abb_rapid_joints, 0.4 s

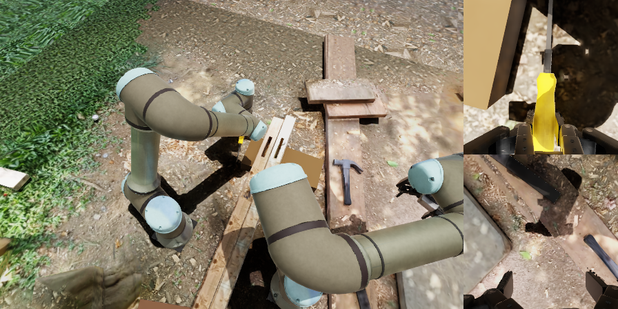R joints 39 -101 108 -98 -90 -26, 360 -484 267, 0 0 -100, 41 91 0, 87. L joints 70 -69 112 -134 -90 -35, 550 194 29, 0 0 -100, -28 96 0, 27. Camera -155 -88 1074, 47 23 -85, 43 -90 0
T_ROB_R: MoveAbsJ [39.3,-100.9,108.3,-98.0,-90.5,-26.2], vmax, fine, tool0;
T_ROB_R: g_MoveTo 87.4;
T_ROB_L: MoveAbsJ [70.3,-68.6,112.3,-134.1,-90.3,-35.5], vmax, fine, tool0;
T_ROB_L: g_MoveTo 26.9;

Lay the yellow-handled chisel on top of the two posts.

T_ROB_R: g_MoveTo 87.6;
T_ROB_L: MoveAbsJ [70.4,-70.3,111.4,-131.7,-90.3,-35.4], vmax, fine, tool0;
T_ROB_L: g_MoveTo 0.4;
